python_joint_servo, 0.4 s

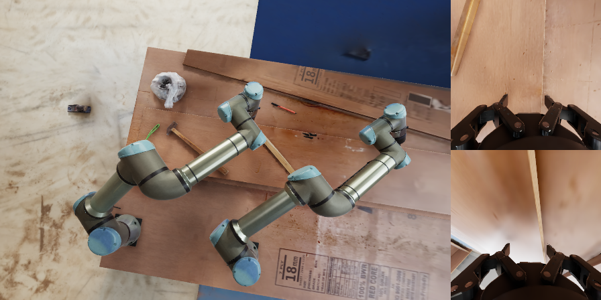R joints 47 -13 21 -108 -135 50, 650 -972 21, -38 -60 -70, 93 -22 -31, 87. L joints 46 -33 45 -90 -103 46, 616 -186 18, -30 -1 -95, 95 4 -30, 87. Camera 354 -138 1169, 12 2 -99, 20 -98 0
right.servo_j([0.828, -0.225, 0.361, -1.890, -2.356, 0.876])
right.gripper.move(0.087)
left.servo_j([0.807, -0.571, 0.779, -1.571, -1.795, 0.799])
left.gripper.move(0.087)

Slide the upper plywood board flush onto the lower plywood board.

right.servo_j([0.822, -0.252, 0.418, -1.924, -2.355, 0.871])
left.servo_j([0.800, -0.589, 0.811, -1.587, -1.796, 0.793])
left.gripper.move(0.088)
